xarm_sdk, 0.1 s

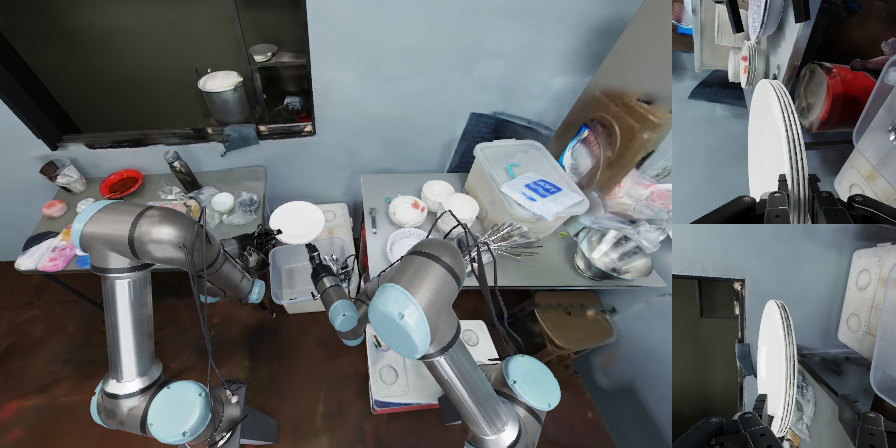R 454 112 126, 90 32 -31, -29 -10 -95, 61. L 554 233 115, 55 -75 -37, -24 29 -93, 17. Camera -97 50 971, 62 -3 -78, -7 -100 -1
right.set_servo_cartesian([454.4, 112.0, 126.4, -108.1, 0.1, -70.5])
right.set_gripper_position(593)
left.set_servo_cartesian([553.8, 232.8, 115.2, -111.9, -0.9, -143.2])
left.set_gripper_position(168)

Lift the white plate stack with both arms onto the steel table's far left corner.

right.set_servo_cartesian([459.1, 109.7, 142.4, -106.6, -0.2, -70.0])
right.set_gripper_position(592)
left.set_servo_cartesian([547.4, 236.7, 127.9, -106.6, 0.0, -143.9])
left.set_gripper_position(1)
